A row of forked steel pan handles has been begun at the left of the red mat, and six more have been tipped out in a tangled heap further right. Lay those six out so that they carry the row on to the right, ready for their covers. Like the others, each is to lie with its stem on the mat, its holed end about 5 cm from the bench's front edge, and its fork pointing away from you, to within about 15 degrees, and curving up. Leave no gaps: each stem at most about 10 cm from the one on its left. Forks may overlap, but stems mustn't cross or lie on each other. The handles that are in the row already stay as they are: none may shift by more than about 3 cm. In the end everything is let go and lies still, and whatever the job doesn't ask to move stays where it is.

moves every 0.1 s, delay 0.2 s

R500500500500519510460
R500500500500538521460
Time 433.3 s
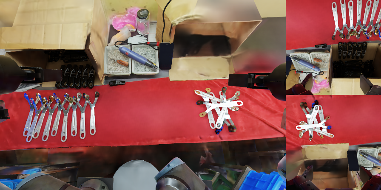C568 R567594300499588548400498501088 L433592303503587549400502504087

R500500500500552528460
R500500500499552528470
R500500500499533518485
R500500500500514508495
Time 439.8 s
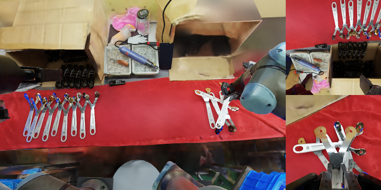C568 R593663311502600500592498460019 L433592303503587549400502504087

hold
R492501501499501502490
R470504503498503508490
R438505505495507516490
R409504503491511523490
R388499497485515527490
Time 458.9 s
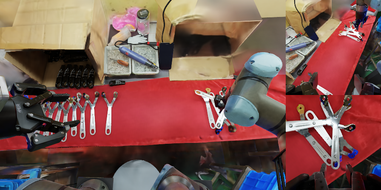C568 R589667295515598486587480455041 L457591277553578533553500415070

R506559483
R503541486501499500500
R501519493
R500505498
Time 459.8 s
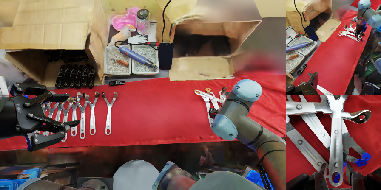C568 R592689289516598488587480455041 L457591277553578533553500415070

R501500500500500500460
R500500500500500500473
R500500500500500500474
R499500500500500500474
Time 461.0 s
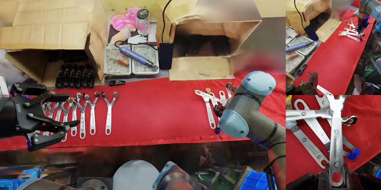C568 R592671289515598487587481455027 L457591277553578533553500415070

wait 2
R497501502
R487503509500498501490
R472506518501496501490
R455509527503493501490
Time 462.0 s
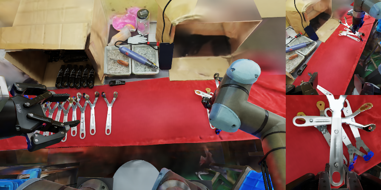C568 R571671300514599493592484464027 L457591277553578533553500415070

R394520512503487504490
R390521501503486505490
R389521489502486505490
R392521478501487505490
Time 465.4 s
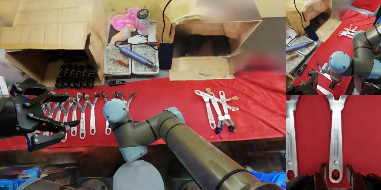C568 R476692283501600500600499503042 L457591277553578533553500415070

R534465500500522500500
R542465499500522500500
R531478499500514500500
R513491499500505500500
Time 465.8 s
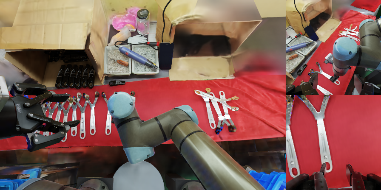C568 R487678284500600500598500480042 L457591277553578533553500415070

hold
hold
hold
hold
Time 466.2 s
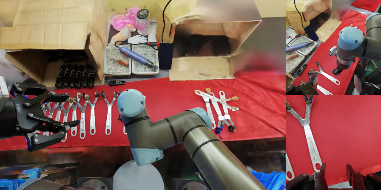C568 R490676283500600500597500475042 L457591277553578533553500415070

R502499504500503500500
R511497516499509501500
R524495532498519501500
R539492547496529501500
R554490557495537501500
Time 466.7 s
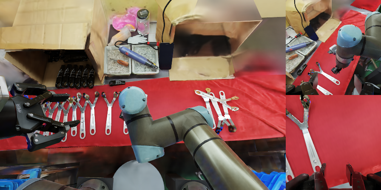C568 R494675288499600499594500466042 L457591277553578533553500415070

R570489562495543502500
R584488562495547502500
R596488558494550502500
R604487551494551502500
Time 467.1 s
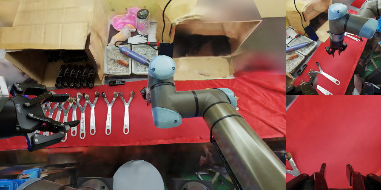C568 R517671310496600494565498424042 L457591277553578533553500415070

R608489541494550502500
R606489529494546502500
R599491519494541503500
R586492510496535503500
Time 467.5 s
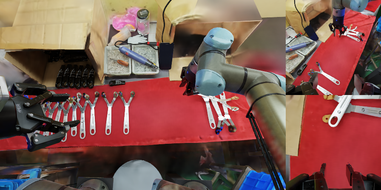C568 R555667326488599491508492401042 L457591277553578533553500415070

R566494504497527502500
R541496500498517501500
R518499500499507500500
R505500500
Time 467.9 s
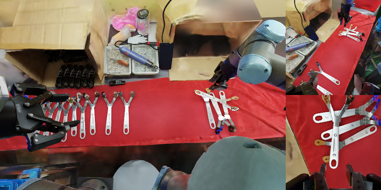C568 R581664329482598492472487405042 L457591277553578533553500415070

hold
hold
hold
R497516500
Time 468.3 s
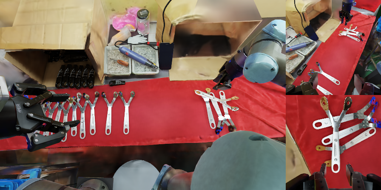C568 R582664329482598492470487405041 L457591277553578533553500415070

R490550498
R482579493
R481573491501500501500
R489538494
R496510498
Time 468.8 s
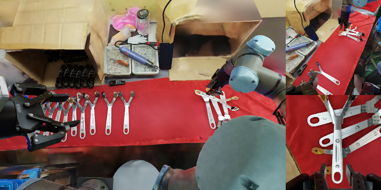C568 R578686327482598492470487405041 L457591277553578533553500415070

hold
hold
hold
R500500500500500500460
R500500500500500500460
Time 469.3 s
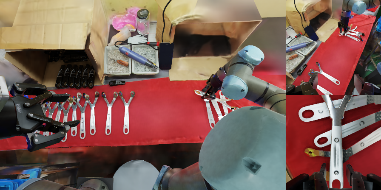C568 R577689327482598493471488405041 L457591277553578533553500415070

R500500500500500500460
R500500500500500500475
R500500500500500500475
R500500500500500500475
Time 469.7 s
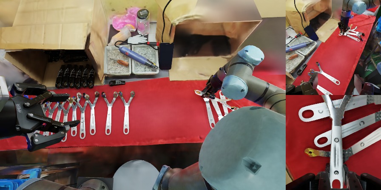C568 R577689327482598493471488405026 L457591277553578533553500415070

R500492500
R500485500
R501471501
R501464501
R501450501
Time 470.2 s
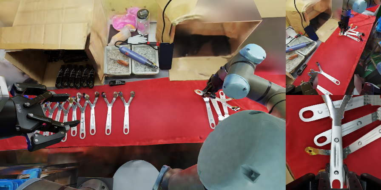C568 R576684326482598493471487405026 L457591277553578533553500415070

R501443501
R501460501
R501483501
hold
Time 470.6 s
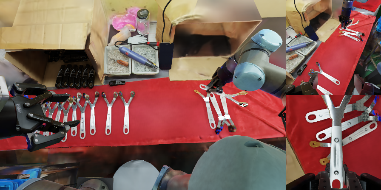C568 R577666327482598493471488405026 L457591277553578533553500415070

hold
R497501500500498500490
R487504500501492500490
R472508499502484499490
R458513497503476499490
R446515494504469498490
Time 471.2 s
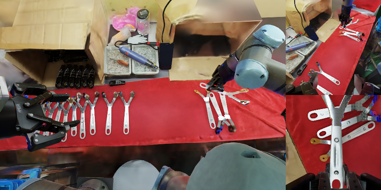C568 R573667326483598492479489403026 L457591277553578533553500415070

R437518490505462498490
R429520484506457498490
R426521478506454498490
R425521472506452498490
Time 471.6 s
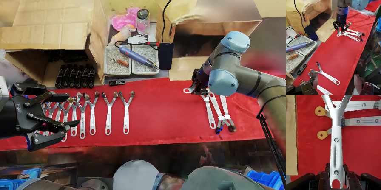C568 R551674323488599492523495403026 L457591277553578533553500415070

R426521466506451498490
R430521461505451499490
R435519458505452499490
R443517457505455498490
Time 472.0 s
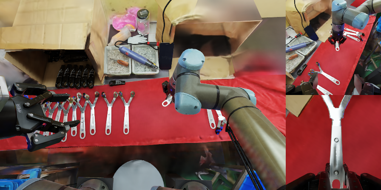C568 R524682311495600494575500434026 L457591277553578533553500415070

R451515457505458498490
R460514460503464498490
R468511466502470499490
R477508474502478499490
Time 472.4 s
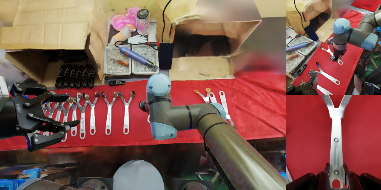C568 R505688296499600498598501483026 L457591277553578533553500415070

R487504483502486500490
R495502493501494500490
R499500498
hold
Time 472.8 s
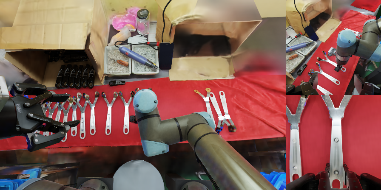C568 R499690289500600500600500503026 L457591277553578533553500415070

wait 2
R498506500
R498518500
R498524500
R499517499
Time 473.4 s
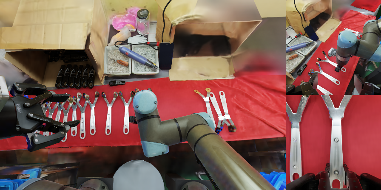C568 R499692289500600500600500503026 L457591277553578533553500415070

R499506499
hold
hold
hold
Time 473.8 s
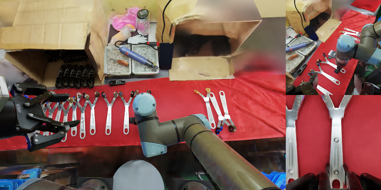C568 R498696289500600500600500503026 L457591277553578533553500415070

R500500500500500500516
R500500500500500500516
R500500500500500500516
R500500500500500500510
R500485500
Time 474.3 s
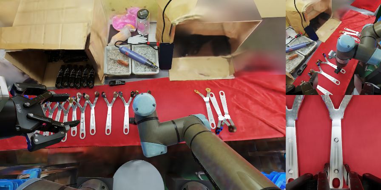C568 R498696289500600500600500503041 L457591277553578533553500415070

R500470500
R510460501500492500500
R520463501500484500500
R536465501501478500500
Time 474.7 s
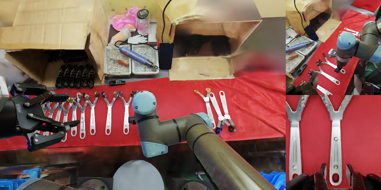C568 R499688288500600499600500505041 L457591277553578533553500415070

R543464501501478500500
R531477500501486500500
R513490500500494500500
hold
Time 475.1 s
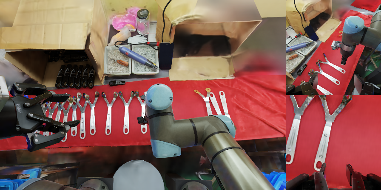C568 R512676288500600500595500531041 L457591277553578533553500415070

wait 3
R504499504
R516497513501501500500
R535495526502503501500
R554492537504505502500
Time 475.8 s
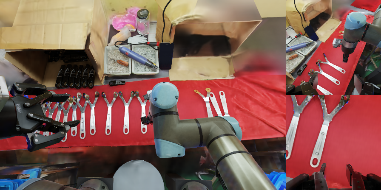C568 R514676290500600500595500531041 L457591277553578533553500415070

R571490542505506502500
R585488541506506502500
R595488535506506501500
R598488526506506500500
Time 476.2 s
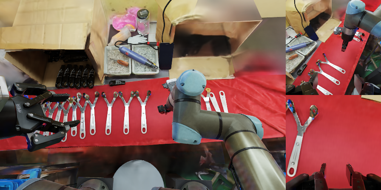C568 R542672305497600507597501524041 L457591277553578533553500415070

R595488517506506499500
R585489508505506498500
R568491503504504498500
R544495500503503499500
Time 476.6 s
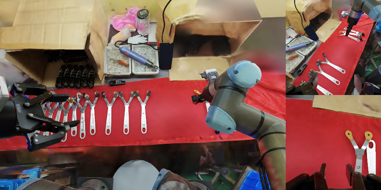C568 R572668311499599513598499517041 L457591277553578533553500415070

R520497500
R505499500
hold
hold
